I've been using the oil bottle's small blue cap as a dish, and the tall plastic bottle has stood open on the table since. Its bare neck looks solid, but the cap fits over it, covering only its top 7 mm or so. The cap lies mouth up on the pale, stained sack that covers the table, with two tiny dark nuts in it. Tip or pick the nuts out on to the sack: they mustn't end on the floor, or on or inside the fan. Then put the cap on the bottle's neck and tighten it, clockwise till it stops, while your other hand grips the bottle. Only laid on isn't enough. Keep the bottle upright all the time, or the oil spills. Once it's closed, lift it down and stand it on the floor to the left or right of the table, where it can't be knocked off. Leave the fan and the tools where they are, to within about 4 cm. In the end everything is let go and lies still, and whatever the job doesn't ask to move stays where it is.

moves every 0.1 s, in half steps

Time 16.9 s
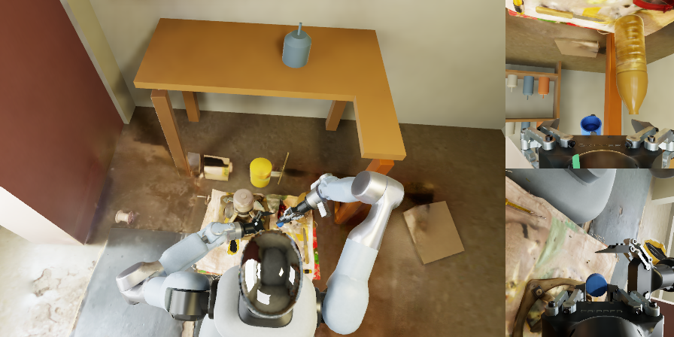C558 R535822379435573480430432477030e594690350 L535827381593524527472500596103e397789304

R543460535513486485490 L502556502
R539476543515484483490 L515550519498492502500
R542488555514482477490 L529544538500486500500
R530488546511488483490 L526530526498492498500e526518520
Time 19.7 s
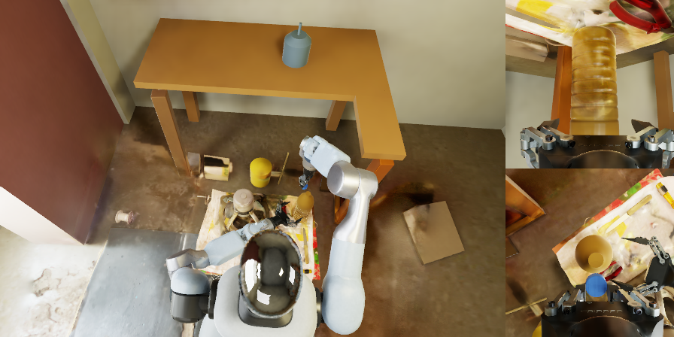C558 R566818425498600499437499422030e576687354 L563854414578525557441501581103e432804323

R504500498
hold
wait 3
L521504512
L540508525
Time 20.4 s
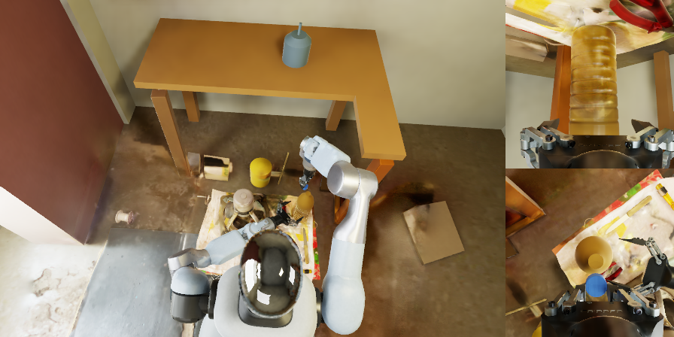C558 R566818425499600499437498422030e576687354 L565855415579525557441501581103e435804324

L534506522
L522508520
L522512520e524490528
L527506518e526488530
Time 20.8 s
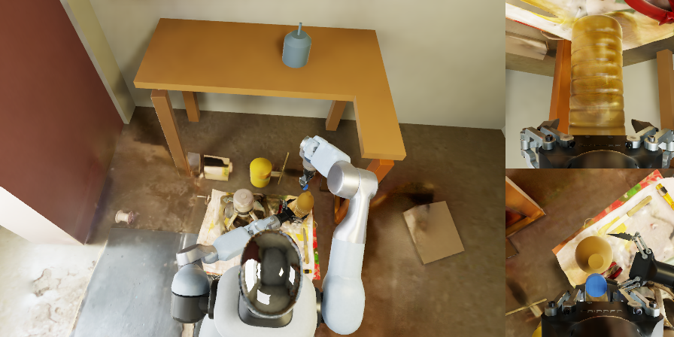C558 R566818425499600499437498422030e576687354 L572856419579525557441501581103e442804328

L519506517
L513506513500498502490
L511504511500498502490
L511502509500500502492
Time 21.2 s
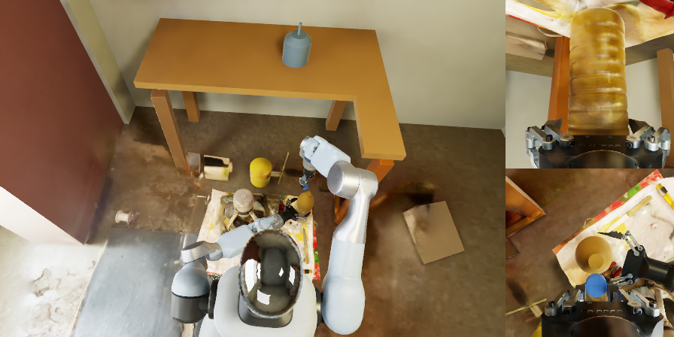C558 R566818425499600499437498422030e576687354 L575856421578525557441501581094e446803331

L509504511
L511504509
L511502507e509490517
L506500506500500500460e503490516
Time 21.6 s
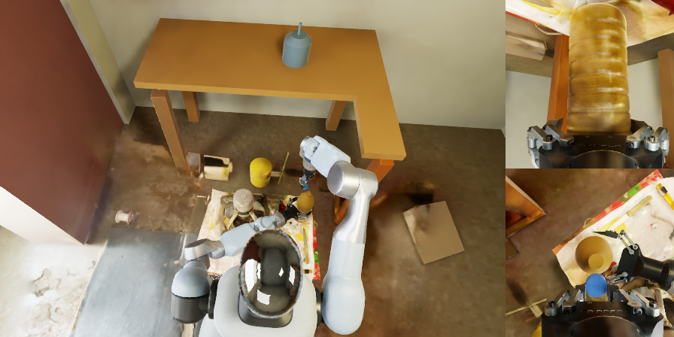C558 R566818425499600499437498422030e576687354 L577857423578525557441501581089e448802333

L500500504502500500460
L498502500500500500460
L498502500500500500460
L498502500500500500460
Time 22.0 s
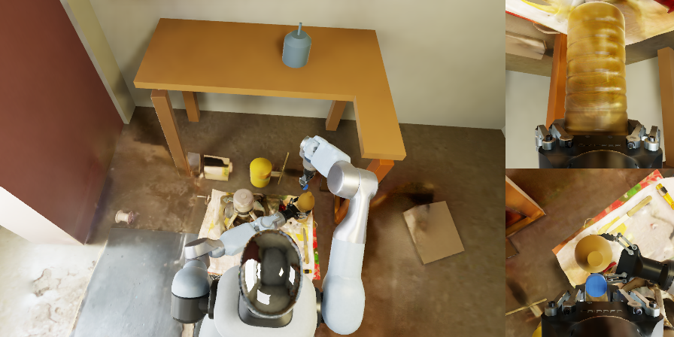C558 R566818425499600499437498422030e576687354 L577856423578525557441500581080e448801334

L498502500500500500460
hold
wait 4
R504502496
R510502493
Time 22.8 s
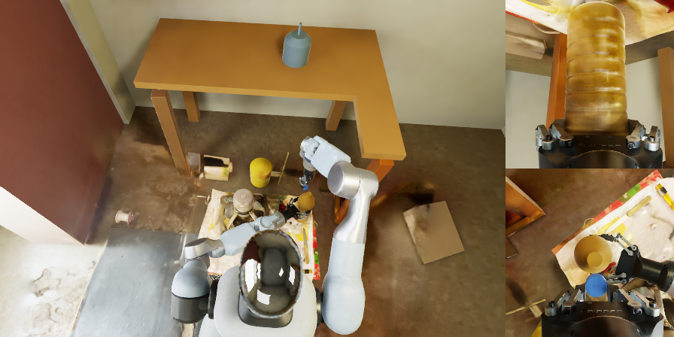C558 R567818424498600499437498422030e576687354 L577856423579525557441500581079e448801334

R512502493
R510502493
R509504491
R509504491e520498495
